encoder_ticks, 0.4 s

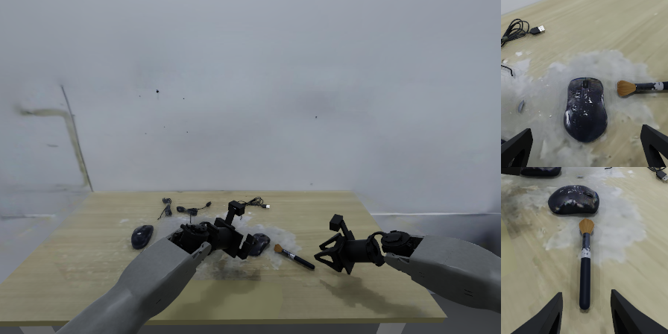R joints -66 -57 86 92 -66 -16 18, 681 -150 77, 48 69 -54, 82 -57 0, 39. L joints 35 35 -40 -92 42 40 8, 727 79 95, 65 -55 -52, -65 -76 -1, 89. Torso joints -440. Base. Camera 147 59 624, 89 0 -45, 0 -100 1
1294,1403,3029,3098,1300,1869,2253,39,2447,2442,1589,999,2528,2508,2141,89,-440,0,0,2048

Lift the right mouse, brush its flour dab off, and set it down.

1306,1398,3010,3105,1303,1862,2256,40,2445,2447,1576,996,2543,2510,2134,90,-440,0,0,2048
